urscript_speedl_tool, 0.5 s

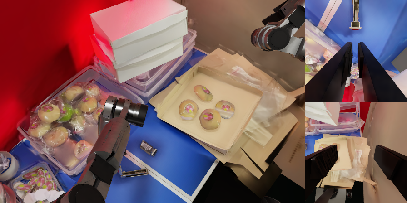R 402 552 762, -41 84 36, 65 -1 76, 72. L -144 783 340, -17 99 -3, 16 0 -99, 10. Camera 902, 0 80 59, 100 0 0

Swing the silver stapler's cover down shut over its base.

speedl(in_tool([0.000, 0.000, 0.000, 0.00, 0.00, 0.00]), a=5) # right
rq_move(0) # right
speedl(in_tool([0.066, -0.004, 0.037, 0.02, 0.09, 0.00]), a=5) # left
rq_move(247) # left
